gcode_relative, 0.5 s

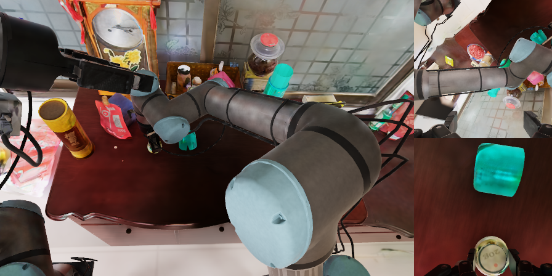R 442 118 150, -1 0 -100, -97 -26 1, 46. L 272 90 658, 36 -72 -59, 64 65 -40, 87. Camera -10 14 959, 51 -8 -86, -3 -100 8

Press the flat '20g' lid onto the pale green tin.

T1 G91 G1 X-0.2 Y0.2 Z-9.9 A0.0 B0.0 C0.0 S11.9
T2 G91 G1 X0.0 Y0.0 Z0.0 A0.0 B0.0 C0.0 S87.5
